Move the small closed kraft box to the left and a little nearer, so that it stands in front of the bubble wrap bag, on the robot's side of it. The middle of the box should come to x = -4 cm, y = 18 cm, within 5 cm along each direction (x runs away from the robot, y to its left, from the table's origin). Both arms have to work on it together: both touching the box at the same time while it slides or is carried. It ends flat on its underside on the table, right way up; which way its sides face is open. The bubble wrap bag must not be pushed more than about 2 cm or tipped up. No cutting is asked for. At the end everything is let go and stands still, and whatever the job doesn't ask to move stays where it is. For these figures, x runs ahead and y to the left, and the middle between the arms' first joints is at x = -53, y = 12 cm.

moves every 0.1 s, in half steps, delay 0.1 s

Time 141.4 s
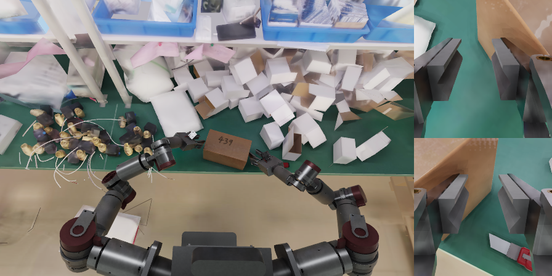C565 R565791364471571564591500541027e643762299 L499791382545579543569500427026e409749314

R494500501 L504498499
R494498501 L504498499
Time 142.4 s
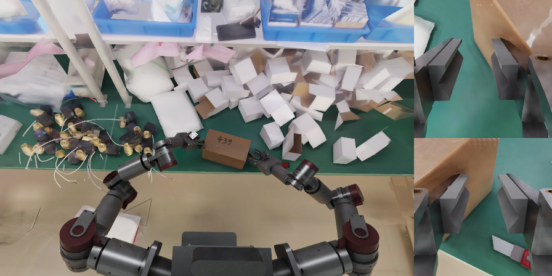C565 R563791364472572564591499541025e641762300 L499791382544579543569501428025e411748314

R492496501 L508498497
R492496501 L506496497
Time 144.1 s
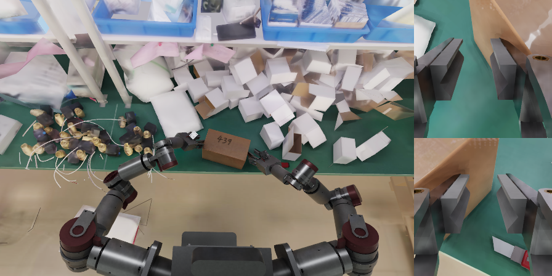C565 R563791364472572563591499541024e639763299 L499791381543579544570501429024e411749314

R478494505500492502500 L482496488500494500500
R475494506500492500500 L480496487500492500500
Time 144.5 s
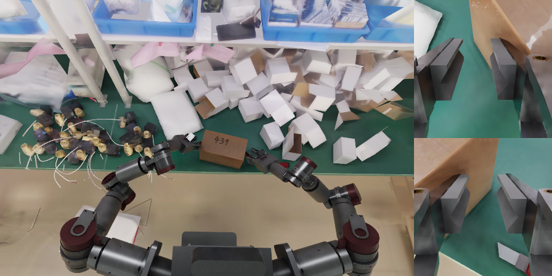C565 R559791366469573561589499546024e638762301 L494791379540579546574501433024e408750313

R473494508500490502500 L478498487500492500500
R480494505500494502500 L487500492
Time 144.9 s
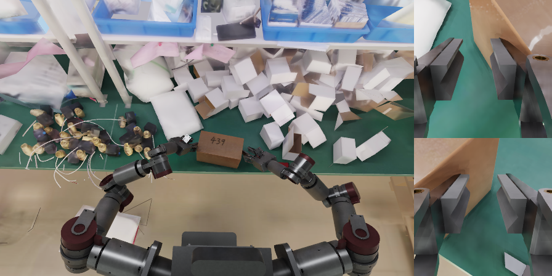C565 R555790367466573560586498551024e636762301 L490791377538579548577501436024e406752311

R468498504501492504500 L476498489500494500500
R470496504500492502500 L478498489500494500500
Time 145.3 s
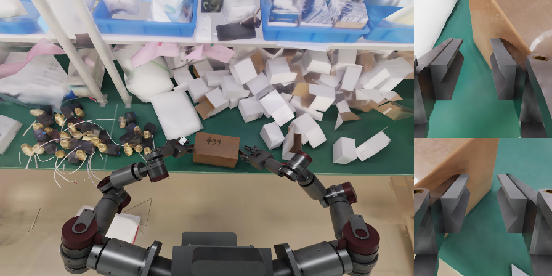C565 R550791368462572558583499556024e634762302 L484790375536579550580501440024e403754309

R472496504500494502500 L478500489500494500500
R472494504500494502500 L481498493
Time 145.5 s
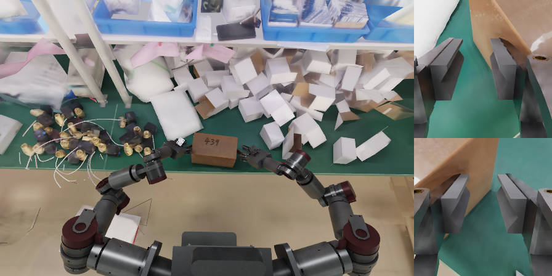C565 R548791368461572557582499557024e633762302 L482790374535579550581501442024e402755309

R476496501500494502500e479506497 L485498492500496498500
R476496501e479508495 L487500494
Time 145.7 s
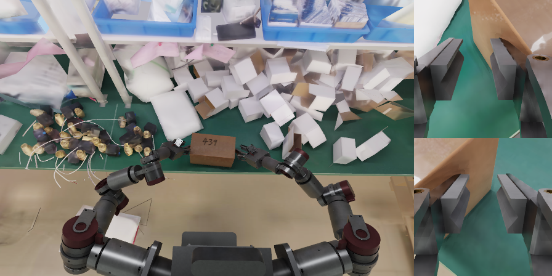C565 R546790369460572556581499559024e631762302 L480790373534579551583501444024e400755308

R478498501500496502500 L487500494500496500500
R482496501 L491498493
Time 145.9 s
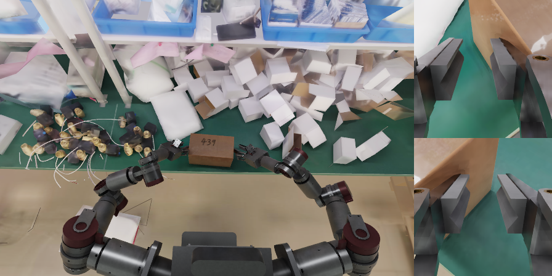C565 R544791369459572556580499560024e630762302 L478791372533579551583501445024e400756308

R484496500 L493498495
R482496501500498502500 L492500497500498498500
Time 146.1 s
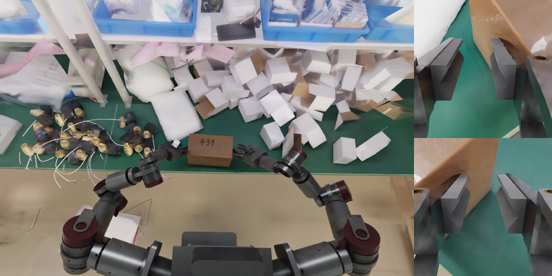C565 R543791369459572556580499560024e629762302 L477790372532579552584501445024e399756307

R482496501 L492500497
R484496500500496502500e483508492 L493500495500498500500
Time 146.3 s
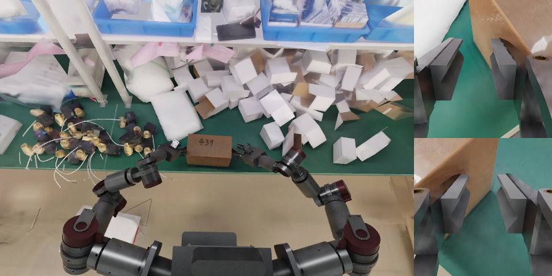C565 R541791370459572555579499561024e628762302 L475791372532579552584501446024e398757307

R486496500e483508492 L495498497
R486498498 L495498497
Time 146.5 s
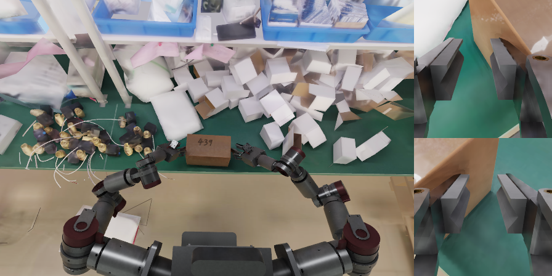C565 R540791370458572555579499562024e627763302 L474791371531579552585502447024e398757306

R488498500 L495498497500498498500
R488496500 L498498498
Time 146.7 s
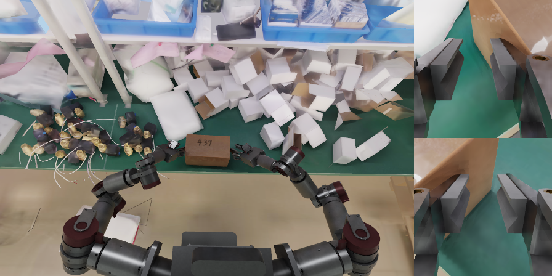C565 R540791370458572555579499562024e626763302 L474791371531579552585502447024e397757306

R490496499500498502500 L500498498
R490496499 L500498498
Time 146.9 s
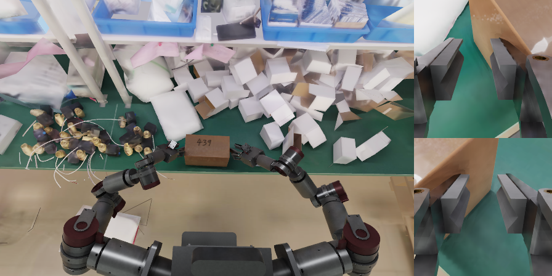C565 R539791370458572555579499562024e625763302 L473791371531579552585501448024e397757306

R490496499e487506494 L498498498
R490496499500498500500e485506492 L500498498500498498500
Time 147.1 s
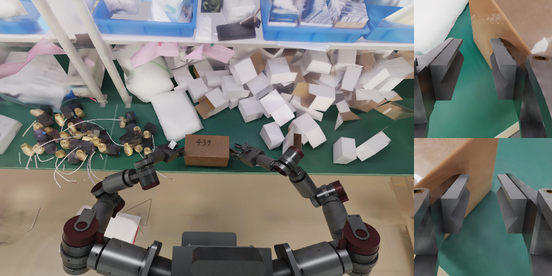C565 R539791370457572555578499562024e625763302 L473791371531579552585501448024e397757306

R490498497 L500500498
R490498497 L500498498
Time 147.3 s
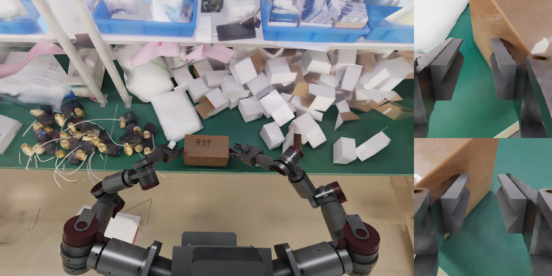C565 R538791370458573554578499563024e623764301 L472791370531579552586501448024e396757306

R490496499500498502500 L498498498
R490496499 L500498498
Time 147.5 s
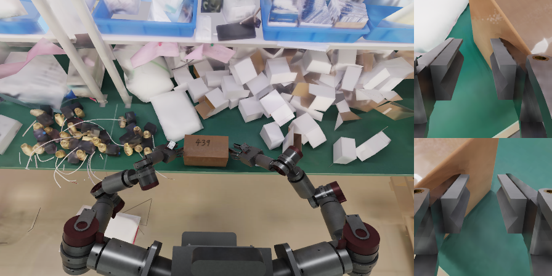C565 R538791370457572554578499563024e623764301 L472791370531579553586501449024e396757305

R490498499 L500500498
R490496499 L500498498500498500500
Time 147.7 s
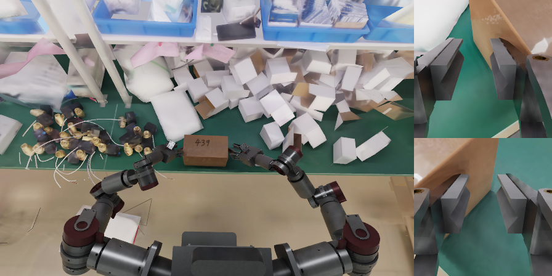C565 R537791370457572554578499563024e623764301 L471791370531579553586501449024e396758305

R490496499500498502500 L500498498
R492496499e489506491 L500496498
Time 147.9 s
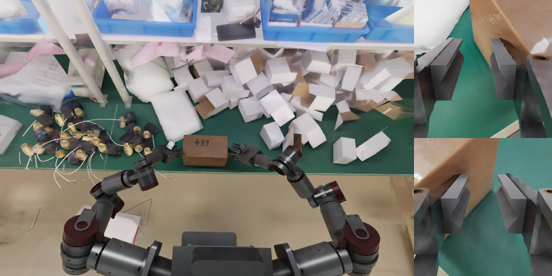C565 R537791370457572554577499563024e622764301 L471791370530579553586501450024e396758305

R494498499e489506491
R494500497
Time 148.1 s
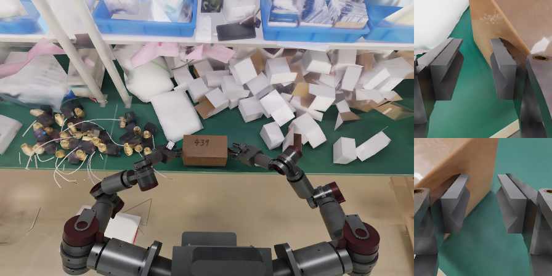C565 R536791370457572554577499564024e622764301 L470791370530579553586501449024e396758305

R496498499 L504498499
R494496499 L504498499
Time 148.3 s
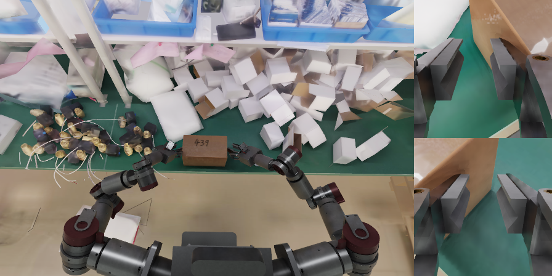C565 R536791370457572554577499564024e622764300 L470791370530580553586501449024e395758305

R494496499 L504498499
R496496499 L504498499
R496496499 L504498499
R496496499 L506498499
R496496499 L504498499
R496498499 L504498499
R496496499 L504498499
R496496499 L504498499
R496496499 L504498499
R506496499 L492496501
R518494499 L482494501
R526494500 L474496500
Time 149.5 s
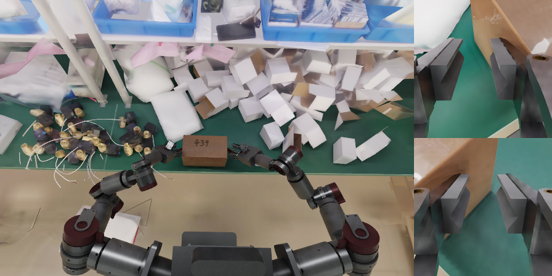C565 R537790370455572554577500564025e623764300 L469790370531579553586500449024e394758305

R520496499 L480498501
R516490500 L484490500
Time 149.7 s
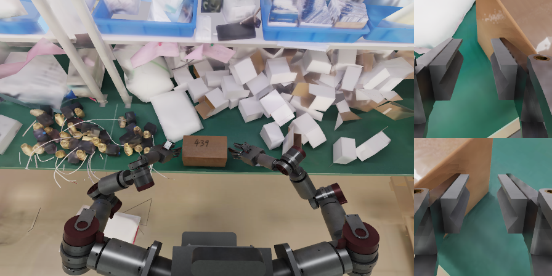C565 R539788370455571554577500564025e624764300 L468789370531579553586500449025e393758305

R516480500 L484480500
R516476502 L484476502
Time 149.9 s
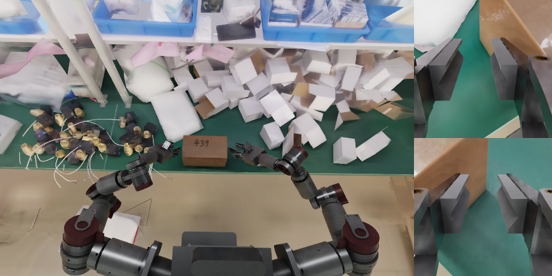C565 R541787370455571554577500564025e625764301 L466788370532579553586500449025e391757305

R512482500 L488482502
R510482501 L490480501
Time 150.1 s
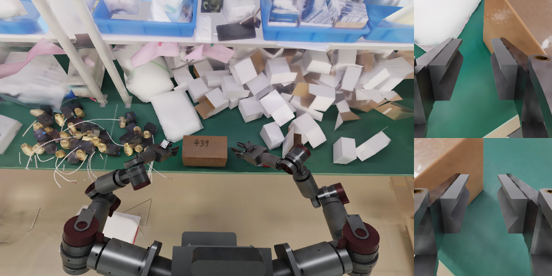C565 R542785370455571554577500564025e626763301 L465786370532579553586500449025e391756305

R510476501 L490476501
R510474501 L490472501
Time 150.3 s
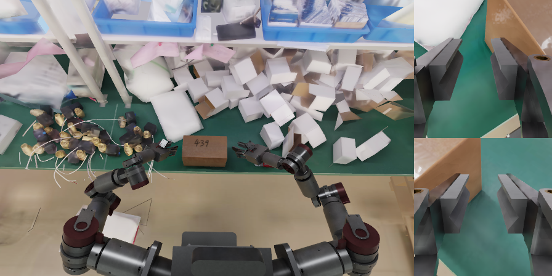C565 R543783370455572554577500564025e626762302 L464784370531579553586500449025e391755306

R508480501 L492480501
R508478501e488498502 L492480501
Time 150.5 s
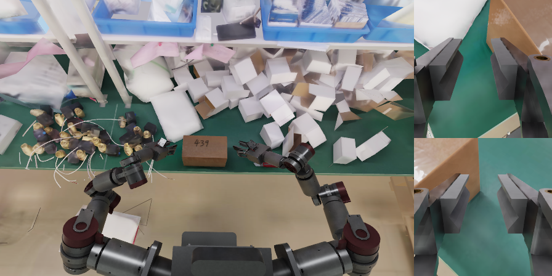C565 R544780370455571554577500564025e626761303 L463781370532579553586500449025e391754308

R510474501e486496504 L490474501
R508474497 L490472501
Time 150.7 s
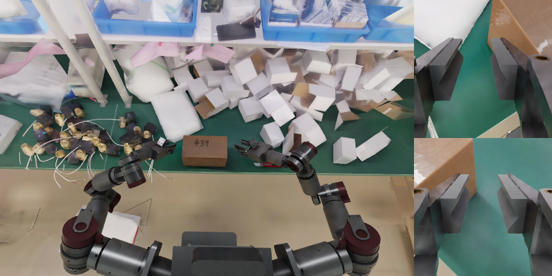C565 R546778370455571554577500564025e625761304 L462779370531579553586500449025e391753308

R506480499 L492478501
R502490502 L496490503
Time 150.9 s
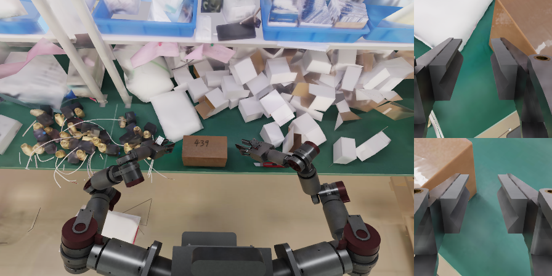C565 R546776370455571554577500564025e624760304 L461776370531579553586500449025e391751310

hold
hold
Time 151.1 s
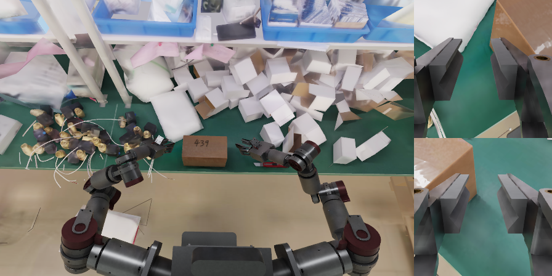C565 R546775370455571554577500564025e624760305 L461776370532579553586500449025e391751310

hold
hold
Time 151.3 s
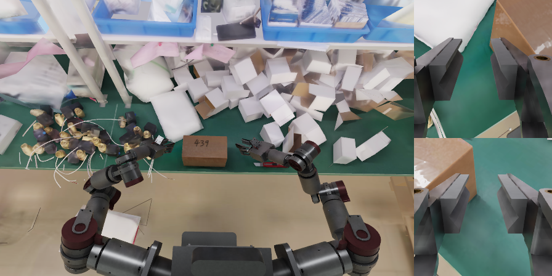C565 R546775370455571554577500564025e624760305 L461776370531579553586500449025e391751310

hold
hold
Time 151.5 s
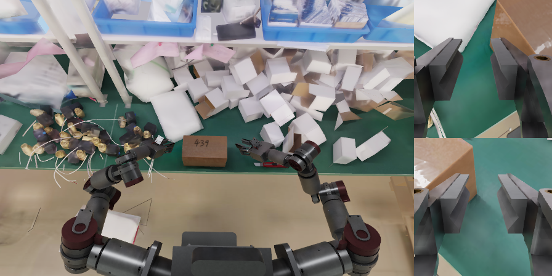C565 R546775370455571554577500564025e624760305 L461776370531579553586500449025e391751310

hold
hold
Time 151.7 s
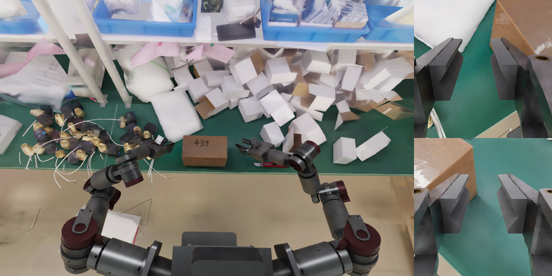C565 R546775370455571554577500564025e624760305 L461776370531579553586500449025e391751310

hold
hold
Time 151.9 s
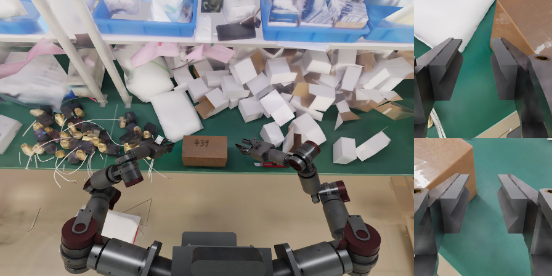C565 R546775370455571554577500564025e624760305 L461776370531579553586500449025e391751310

hold
hold
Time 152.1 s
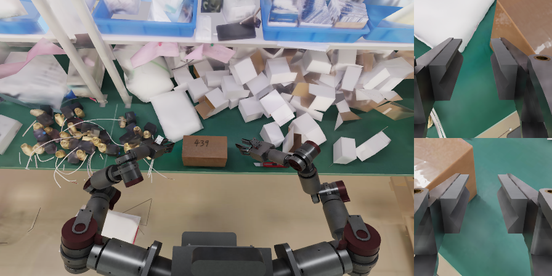C565 R546775370455571554577500564025e624760305 L461776370531579553586500449025e391751310

hold
hold
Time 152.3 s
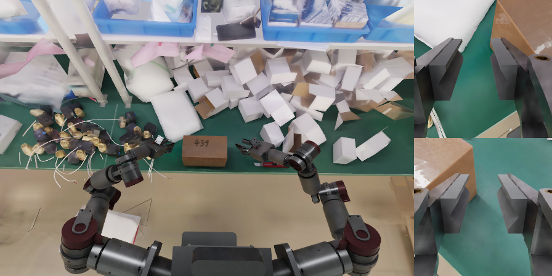C565 R546775370455571554577500564025e624760305 L461776370531579553586500449025e391751310

done
